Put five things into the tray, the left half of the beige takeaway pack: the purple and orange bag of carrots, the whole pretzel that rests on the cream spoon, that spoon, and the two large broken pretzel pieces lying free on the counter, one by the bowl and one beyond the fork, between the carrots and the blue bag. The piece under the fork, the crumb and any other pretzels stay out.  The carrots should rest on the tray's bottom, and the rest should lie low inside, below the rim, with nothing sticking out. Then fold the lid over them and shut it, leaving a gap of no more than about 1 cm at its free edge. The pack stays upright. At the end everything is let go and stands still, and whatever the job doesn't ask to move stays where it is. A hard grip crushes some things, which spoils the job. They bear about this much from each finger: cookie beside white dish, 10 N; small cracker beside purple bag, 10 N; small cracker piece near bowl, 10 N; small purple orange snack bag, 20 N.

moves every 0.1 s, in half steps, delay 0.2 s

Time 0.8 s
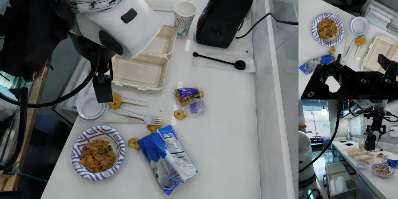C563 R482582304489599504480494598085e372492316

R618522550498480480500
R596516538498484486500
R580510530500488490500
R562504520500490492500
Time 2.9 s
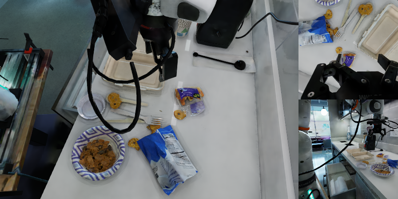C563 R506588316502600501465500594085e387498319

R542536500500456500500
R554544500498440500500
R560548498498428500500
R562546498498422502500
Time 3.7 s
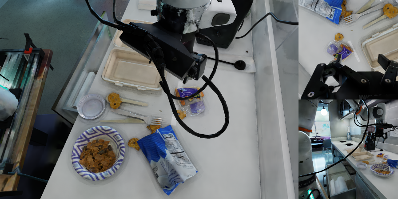C563 R518599318502600501417501555085e400506319

R558540492496416502500
R558544490494416504500
R558550490494416504500
R554554490494426504500
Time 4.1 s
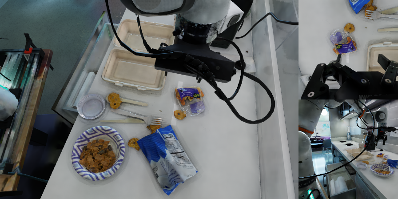C563 R526606319502600502401502515085e408513318

R548558490496436504500
R536558488496458504500
R528554488496478504500
R518540488496490502500
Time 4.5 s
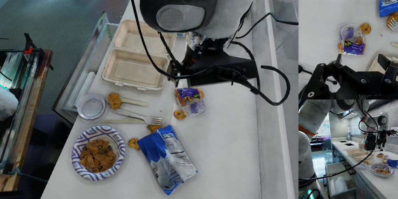C563 R533615319501600502402501481085e415521317

R512526490496496502500
R508510490
R508500490
R506494490
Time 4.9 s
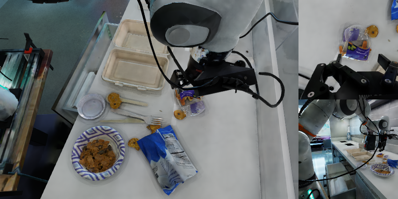C563 R535621319499600502403499477085e419526317

R504494490
R502494490
R502496490
R500498492
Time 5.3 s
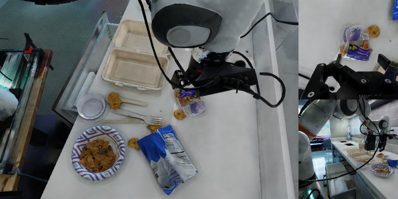C563 R535621319500600501403500477085e419526316

R500498494
hold
hold
hold
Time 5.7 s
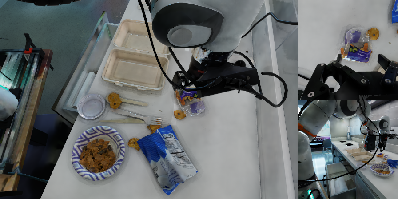C563 R536621317500600500403500476085e419526316

hold
hold
R498508500
R496518500
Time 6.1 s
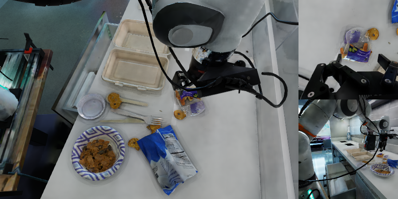C563 R536621317499600500403499476085e419527316

R496534500
R498548500
R500556500
R502554500
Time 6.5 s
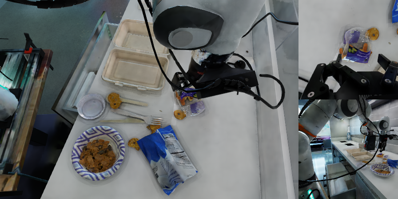C563 R535624317498600500403498476085e420528316

R504546500500502494500
R502536500500502494500
R502528500498502494500
R500524498
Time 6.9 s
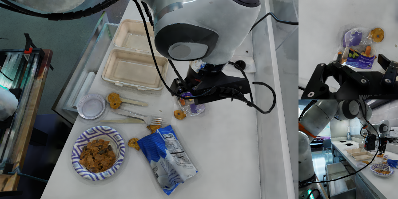C563 R535631318497600500403498476085e422530316

R500518500
R500520500
R498520500
R498520500
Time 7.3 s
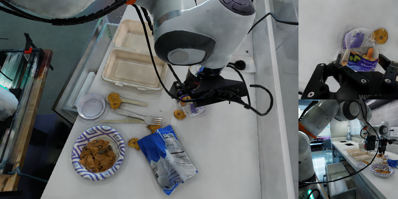C563 R535634317498600500403498476085e422532316

R498518500
R498514500
R498508500
R500506500500504496491
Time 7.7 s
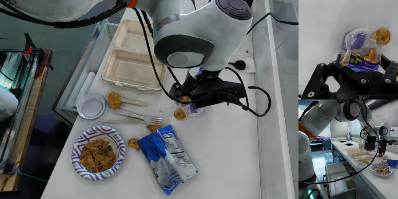C563 R535636318498600500403498476085e423532316

R500504500500504496491
R500504500500502496494
R498506500
R496506500
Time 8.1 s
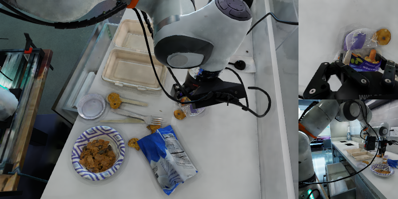C563 R536636318498600500403499476076e423532316

R494506500
R492504500
R492504500
R492504500
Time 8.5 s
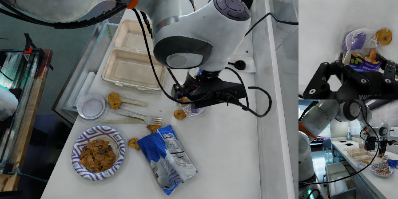C563 R536636318499600500403499476076e422532316

R492504500
R492504498
R492504498
R492504498
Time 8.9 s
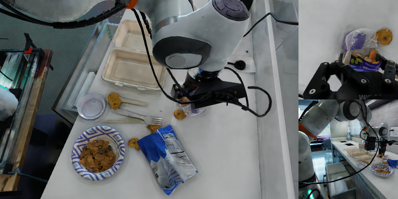C563 R536636318500600500403500476076e422531316

R492504498
R492504498
R492504498
R492504498
R492504498
R492486498
R492466498
R492430500
R492394502500504502500
R480368522500530502500
R470354540500556504500
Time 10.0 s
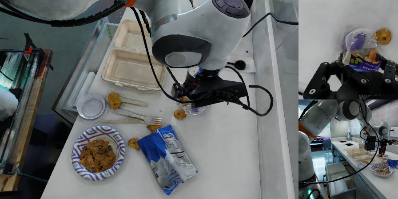C563 R536632318501600500403501477076e421529316

R458380568502576504500
R448410586502584504500
R442448592502588504500
R438472590502590506500
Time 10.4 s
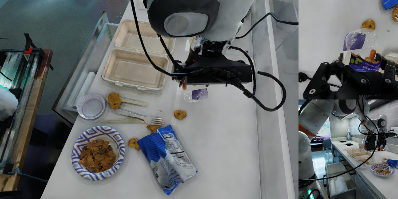C563 R534615325502600499400502509076e416522319

R440482586502592506500
R444484580504594504500
R450482578504594500500
R452480578502592500500
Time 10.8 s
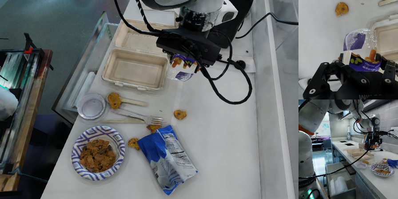C563 R527614339499600499415500553076e412517325

R452478580502592500500
R452478582502592498500
R452480584504592498500
R450480586504594498500
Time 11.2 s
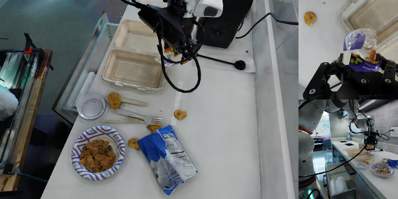C563 R521614351499600498449501586076e408514331

R448480592504594500500
R446480596504594500500
R446482596502580500500
R448486594502570500500
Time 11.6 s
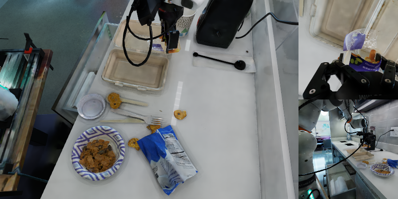C563 R514614365500600499495501600076e403511336

R456492578504544500500
R464498564504526500500
R474502540504512500500
R484502522504506500500
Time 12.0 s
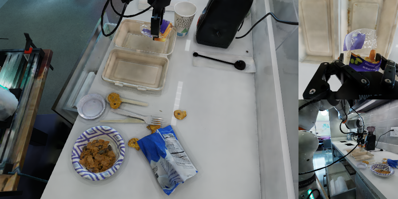C563 R508615378500600499522501598076e400510340

R490494510
R494488506
R496484506
R496482506
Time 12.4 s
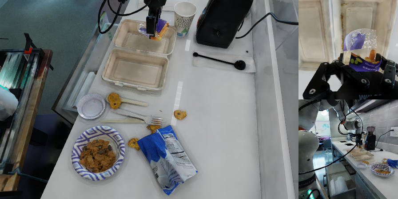C563 R506617380500600499524501597076e400510341

R496482506
R496484506
R496488504
R494494502
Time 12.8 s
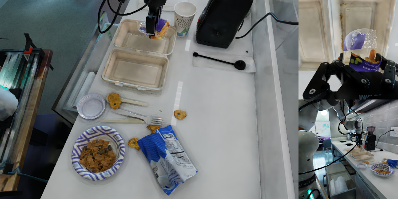C563 R506616381501600500525500597076e399509341

R494500500
R494502498
R496502498
hold
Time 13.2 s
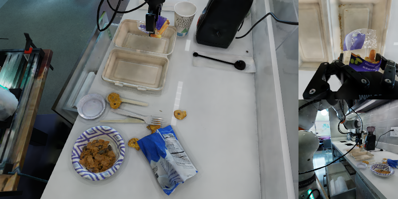C563 R506615381501600500525499597076e399509341

hold
hold
hold
hold
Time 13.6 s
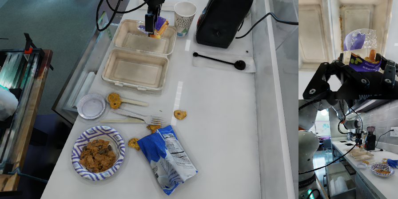C563 R505615381500600500525500597076e399509341

R504518502
R506540504500502502500
R508574504
R510602504
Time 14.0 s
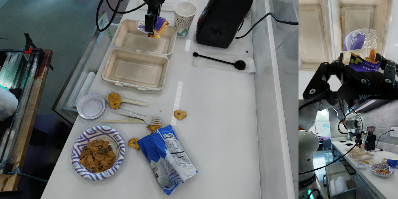C563 R505616381500600500525500597076e399510342

R514604504
R516592504
R516566504
R516544506
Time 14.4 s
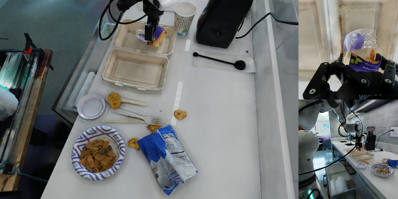C563 R504628381497600499525502597076e402513343

R514528506
R514520506
R514516506502500494506
R512514506502500494506
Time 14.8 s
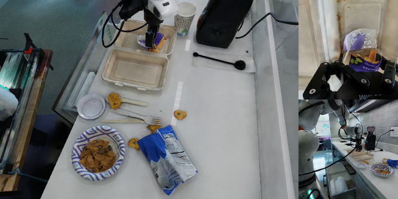C563 R504633381497600499525502597076e404515345

R512514506502500496505
R510514504
R510514504
R510514504
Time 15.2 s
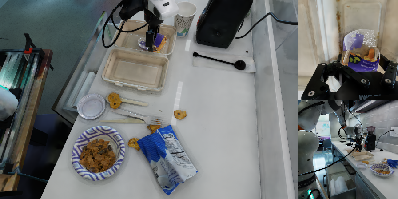C563 R505633381498600499525501597083e405515345

R506510504
R504506502
hold
hold
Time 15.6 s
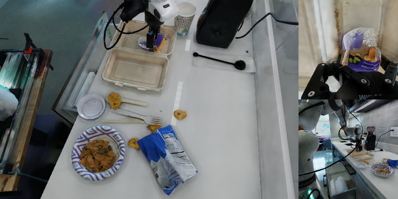C563 R506635381499600500525501597083e405516345

hold
hold
hold
hold
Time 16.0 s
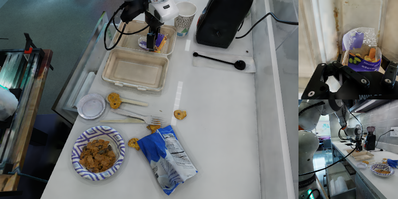C563 R506635381499600500525500597083e405516345

hold
R500480500
R500462500
R500430500
R496402496
R498380466498500502466
R502368436496498502466
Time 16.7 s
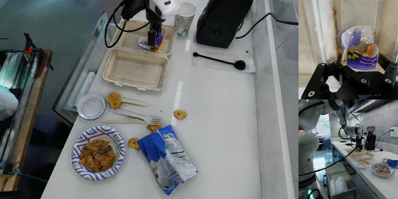C563 R508629382501600501525499597083e404514343

R512402390496496504470
R517438358494492504480
R523476338494490504490
R525500334494490504500
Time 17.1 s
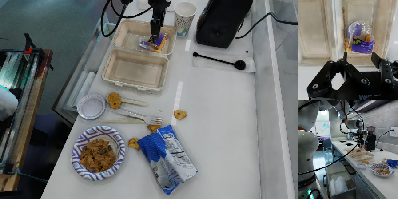C563 R511612372501600502524498597050e401510338

R523508338496488504500
R521508342496488504500
R523510348496486504500
R525510350498486504500
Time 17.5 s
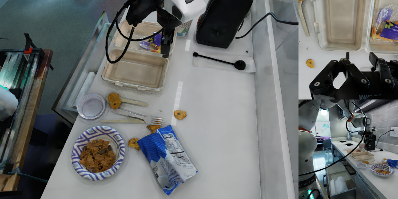C563 R517611346502600501519499598050e402509331

R531510354498488504500
R537508354500488504500
R539528360500490506500
R539548368500490506500
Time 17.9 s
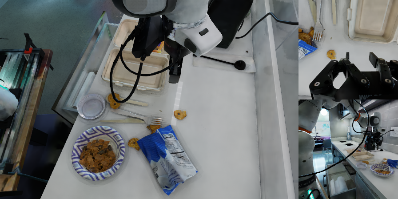C563 R521612322502600500512500599050e405511324

R532576406500494506500
R524594442500496504500
R518590478
R518578498
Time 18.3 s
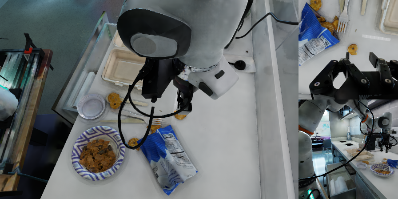C563 R524621303500600501509500600050e411516319

R514554504
R514534504
R512514502
R510504502
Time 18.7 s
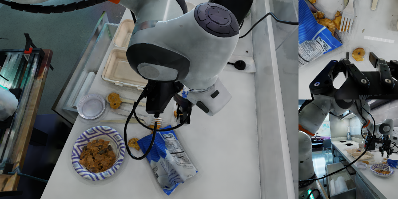C563 R525631303499600500508500600050e415520319

R510500502
R508502502
R508502502
R508502502
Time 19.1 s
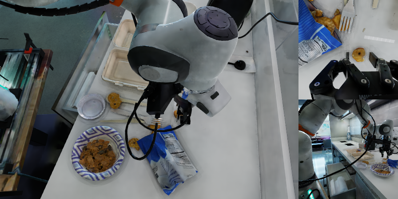C563 R526632303500600500508500600050e415521319

R506502502
R506504500
R504504500
hold
hold
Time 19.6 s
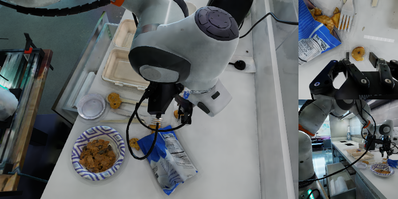C563 R526632303500600501508499600050e416522319

hold
hold
hold
hold
hold
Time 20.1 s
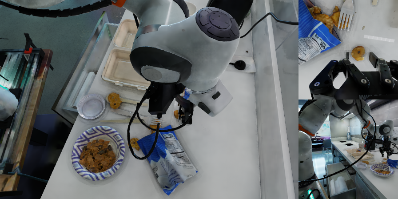C563 R527632303500600500508500600050e416522319

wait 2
R496504500500502502500
R496510500
R496516500
R496518500
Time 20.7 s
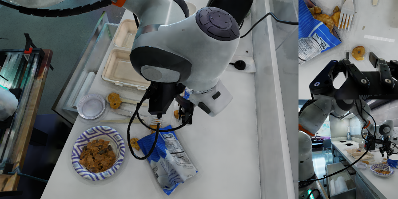C563 R527632303500600500508500600050e416522319

R496518500
R498514500
R498512500
R500508500
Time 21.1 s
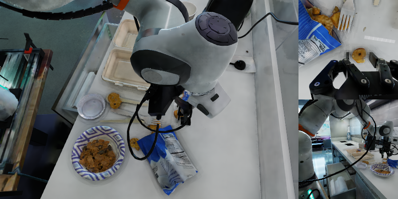C563 R526635303499600500509500600050e417523319

R500506500
hold
hold
hold
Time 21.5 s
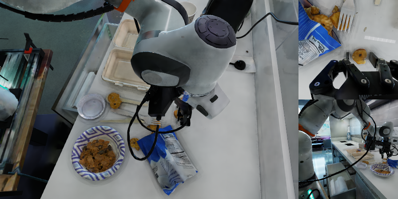C563 R526636303499600500509500600050e417523319

R498502500500504500487
R498502500500504500487
R496502500500502500490
R494506502
R494506502
